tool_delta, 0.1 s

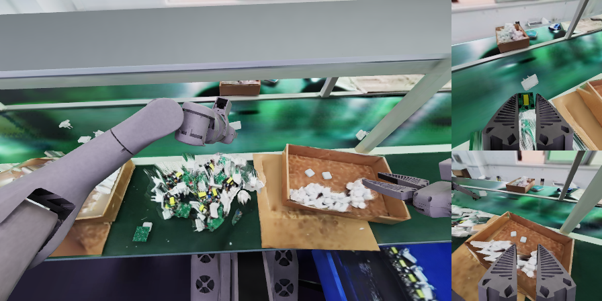R 452 492 245, -25 70 67, 94 1 34, 55. L 0 517 470, 22 77 61, 93 3 -36, 46. Camera 646, -2 80 60, 100 2 0

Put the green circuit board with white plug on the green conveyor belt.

R500500500500500500502 L517486562504500492455
